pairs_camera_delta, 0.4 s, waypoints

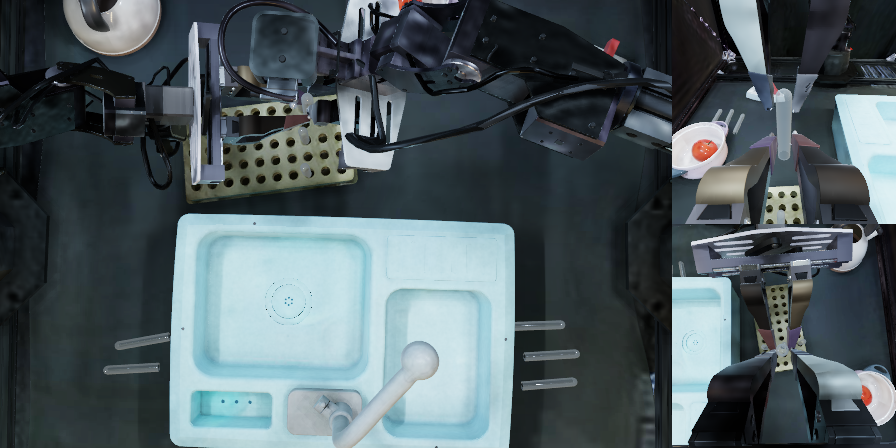R -20 -118 626, -51 0 86, 6 -100 4, 12. L -37 -115 665, 93 -2 36, 4 100 -4, 8. Camera 875, 0 -4 -100

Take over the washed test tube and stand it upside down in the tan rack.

R: position x=-2 y=+1 z=-4 rotation rx=+0.1 ry=-0.9 rz=+0.0 grip=-12 | L: position x=+0 y=-1 z=+0 rotation rx=-0.2 ry=+0.0 rz=-0.1 grip=+17
